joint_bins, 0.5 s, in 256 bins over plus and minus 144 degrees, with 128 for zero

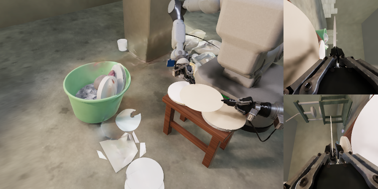R joints -94 26 4 117 115 -9 -35, 294 -74 99, 56 83 0, 0 0 -100, 14. L joints 100 -30 -17 -113 -113 22 36, 300 96 100, 50 -87 0, 0 0 100, 2. Camera 1022 328 698, -51 -56 -65, -74 67 0

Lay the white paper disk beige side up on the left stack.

126 124 130 127 121 132 124 37 140 134 122 130 128 126 136 0
